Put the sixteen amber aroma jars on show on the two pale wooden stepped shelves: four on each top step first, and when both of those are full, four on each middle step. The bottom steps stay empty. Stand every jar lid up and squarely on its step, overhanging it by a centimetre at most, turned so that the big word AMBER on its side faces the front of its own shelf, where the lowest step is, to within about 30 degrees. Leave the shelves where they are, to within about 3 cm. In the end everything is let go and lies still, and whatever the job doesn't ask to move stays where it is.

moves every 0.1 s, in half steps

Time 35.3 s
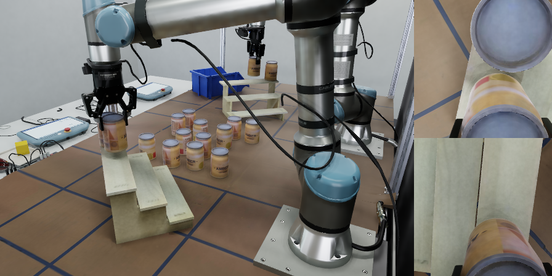C524 R559586665500600500466500594065 L433589457500600499584500555064

R525528527 L482508492
R522530526 L485510493
R518530519 L487514494
R514530514 L490518495
R507528508 L492518496
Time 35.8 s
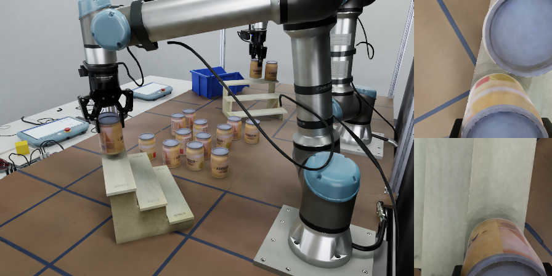C524 R562590669500600500466500594065 L430590457500600500584500555064

R504524505 L497518497
R503520501 L499516498
R501516502 L499514498
R500512500500500500514 L501510497500500500514
R500510500500500500510 L501508497500500500510
